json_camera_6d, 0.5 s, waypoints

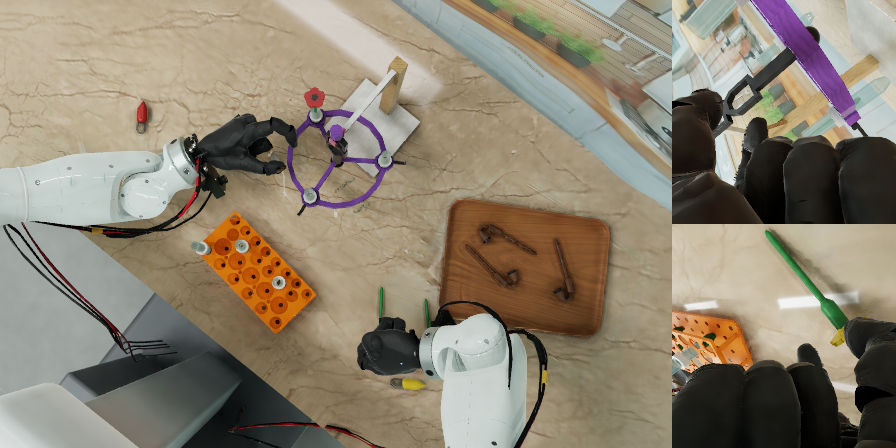R 78 202 1230, -1 -3 100, 100 2 1, 29, tips -30 -115 187, -11 -156 200, -24 -119 109, -11 -114 98, 0 -120 88. L -79 -112 1141, 89 46 -5, 46 -88 9, 26, tips -42 135 200, -32 162 194, -32 128 106, -16 126 95, -5 130 83. Camera 1292, 0 -11 -99
{"right": {"position": [0.078, 0.202, 1.230], "rotation": [0.018, -0.999, -0.029, 1.000, 0.018, 0.006], "gripper": 0.029, "thumb": [-0.030, -0.115, 0.187], "index": [-0.011, -0.156, 0.200], "middle": [-0.024, -0.119, 0.109], "ring": [-0.011, -0.114, 0.098], "little": [0.000, -0.120, 0.088]}, "left": {"position": [-0.079, -0.112, 1.141], "rotation": [0.001, 0.107, 0.994, 0.461, -0.882, 0.094], "gripper": 0.026, "thumb": [-0.042, 0.135, 0.200], "index": [-0.032, 0.162, 0.194], "middle": [-0.032, 0.128, 0.106], "ring": [-0.016, 0.126, 0.095], "little": [-0.005, 0.130, 0.083]}}

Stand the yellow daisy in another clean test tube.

{"right": {"position": [0.077, 0.201, 1.268], "rotation": [0.053, -0.998, -0.030, 0.999, 0.053, 0.002], "gripper": 0.028, "thumb": [-0.030, -0.115, 0.187], "index": [-0.011, -0.156, 0.200], "middle": [-0.024, -0.119, 0.109], "ring": [-0.011, -0.114, 0.098], "little": [0.000, -0.120, 0.088]}, "left": {"position": [-0.079, -0.112, 1.141], "rotation": [0.003, 0.107, 0.994, 0.461, -0.882, 0.094], "gripper": 0.028, "thumb": [-0.041, 0.135, 0.200], "index": [-0.032, 0.162, 0.194], "middle": [-0.032, 0.128, 0.106], "ring": [-0.016, 0.126, 0.095], "little": [-0.005, 0.130, 0.083]}}
